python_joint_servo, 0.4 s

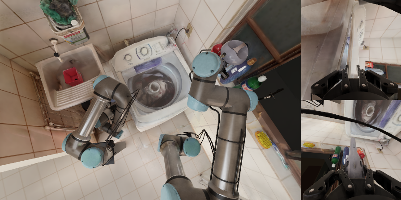R joints 77 -116 101 -108 -121 39, 391 -398 407, 33 -61 -72, 88 47 0, 62. L joints 56 -15 142 -291 -109 -266, 393 92 -112, 57 -78 -26, 18 -19 96, 34. Camera 102 -8 993, 24 -7 -97, -10 -99 5
right.servo_j([1.336, -2.019, 1.769, -1.890, -2.118, 0.684])
right.gripper.move(0.062)
left.servo_j([0.979, -0.260, 2.484, -5.087, -1.908, -4.643])
left.gripper.move(0.034)

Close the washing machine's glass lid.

right.gripper.move(0.022)
left.servo_j([1.070, -0.560, 2.567, -4.810, -2.039, -4.770])
left.gripper.move(0.033)
